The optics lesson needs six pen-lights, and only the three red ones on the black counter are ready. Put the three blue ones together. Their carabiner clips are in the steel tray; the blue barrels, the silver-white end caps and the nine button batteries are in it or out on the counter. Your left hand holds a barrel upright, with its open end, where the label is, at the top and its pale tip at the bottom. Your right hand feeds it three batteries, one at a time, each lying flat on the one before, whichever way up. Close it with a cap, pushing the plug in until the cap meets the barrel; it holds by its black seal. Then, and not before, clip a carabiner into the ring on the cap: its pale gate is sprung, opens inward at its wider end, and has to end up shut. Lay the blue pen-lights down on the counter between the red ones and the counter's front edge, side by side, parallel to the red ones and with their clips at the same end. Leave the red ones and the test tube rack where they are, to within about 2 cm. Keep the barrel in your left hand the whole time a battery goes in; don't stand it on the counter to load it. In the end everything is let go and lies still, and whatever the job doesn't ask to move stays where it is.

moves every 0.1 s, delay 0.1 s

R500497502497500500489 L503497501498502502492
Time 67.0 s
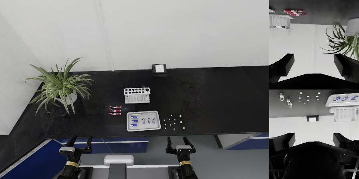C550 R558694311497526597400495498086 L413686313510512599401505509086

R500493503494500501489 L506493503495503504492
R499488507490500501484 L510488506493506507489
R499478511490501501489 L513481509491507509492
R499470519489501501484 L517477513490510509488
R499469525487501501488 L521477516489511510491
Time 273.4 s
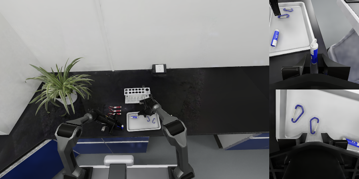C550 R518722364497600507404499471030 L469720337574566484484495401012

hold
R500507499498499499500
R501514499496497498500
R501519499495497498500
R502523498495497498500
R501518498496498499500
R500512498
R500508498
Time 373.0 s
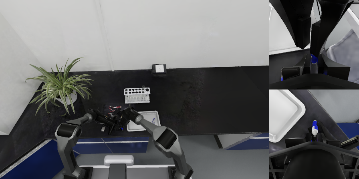C550 R469710340469595506435484426012 L468721337574565484484493401012

R503490499501500501510 L499503504
R503483497502499502500 L498504505
R508477493503500503500 L498505505
R512472489503500503500 L496507505
R517474492504499503500 L494510503
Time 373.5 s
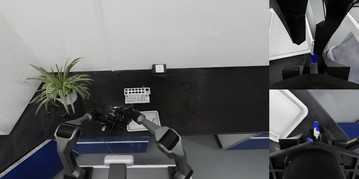C550 R471707340470595507434485426028 L470718337576563484483495402012

R519477498505499502500 L494512502500499503490
R525487509506496500500 L494511501
R529494517507494498500 L495510500
R533499522507493496500 L496507499
R535502524508492495500 L497505498
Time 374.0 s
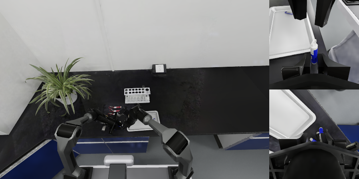C550 R482704340472596509437488424028 L469719338575564485484496401012

R528500521507493496500 L498503498
R528500520507492496509
R530501521506491495509
R532503521506491495500
R535505520506491494507
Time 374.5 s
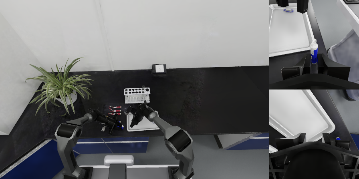C550 R496707347478597511444497417036 L469720337575565485484495401012

R536508518505490494507
R535508517504491494500
R536508516504490494507
R538510515503490493507
R537511514502490493500
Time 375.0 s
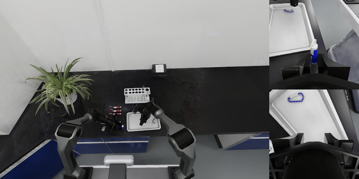C550 R511711353485598512455504411047 L469720337575565485484495401012

R538511512501490493507
R539512510501489493507
R536511508500490493500
R532511506500491494500
R526510504500492495500
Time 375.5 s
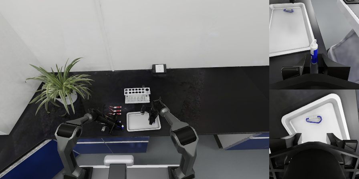C550 R526716357492599511467507406055 L469720337575565485484495401012

R522508503499493496500
R519507503499494496500
R513505502500496497500
R510505501499497497500
R509506500499497498500
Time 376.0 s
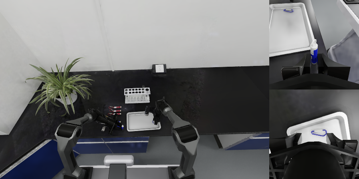C550 R534719358495599509473508404055 L469720337575565485484495401012

R509506500498497498500
R509506500498497498500
R508507500498497498500
R508506500499497498500
R506504500
